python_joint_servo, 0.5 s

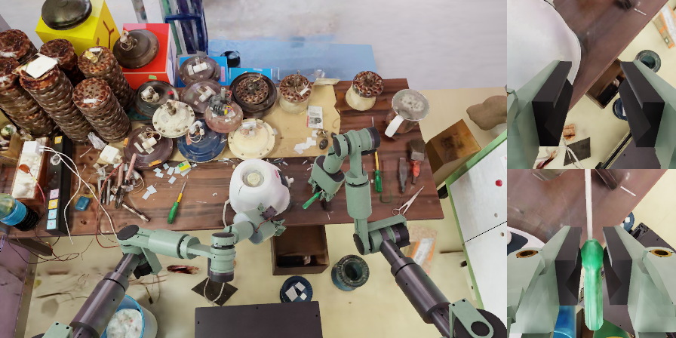R joints 150 -95 -80 -79 -1 137 65, 486 -218 170, -1 0 -100, -79 -61 0, 13. L joints 28 98 -28 -104 -31 95 -52, 402 -65 206, 38 -43 -82, -76 -65 -1, 31. Camera 63 15 1348, 40 -2 -91, -5 -100 0
right.servo_j([2.620, -1.659, -1.395, -1.387, -0.015, 2.389, 1.128])
right.gripper.move(0.013)
left.servo_j([0.490, 1.711, -0.495, -1.823, -0.548, 1.666, -0.904])
left.gripper.move(0.031)

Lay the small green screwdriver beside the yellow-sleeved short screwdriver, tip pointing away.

right.servo_j([2.626, -1.666, -1.405, -1.379, -0.015, 2.385, 1.123])
right.gripper.move(0.000)
left.servo_j([0.338, 1.812, -0.446, -1.481, -0.632, 1.454, -0.858])
left.gripper.move(0.033)
